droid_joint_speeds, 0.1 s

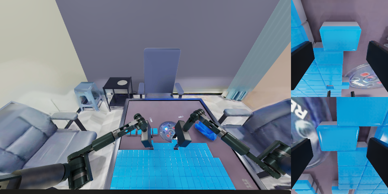R joints -57 63 48 -89 51 91 128, 491 -224 51, 0 21 -98, -100 0 0, 65. L joints -117 -106 149 -72 -24 83 -151, 489 -38 54, 0 -30 -95, 100 0 0, 65. Torso joints 84. Base. Camera 101 -2 769, 80 0 -61, 0 -100 0

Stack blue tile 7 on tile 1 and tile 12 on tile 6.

[0.00, 0.01, 0.00, 0.08, -0.04, -0.10, -0.01, 0.21, 0.02, 0.00, 0.01, 0.07, 0.02, -0.11, -0.01, 0.21, 0.000, 0.000, 0.000, 0.00]
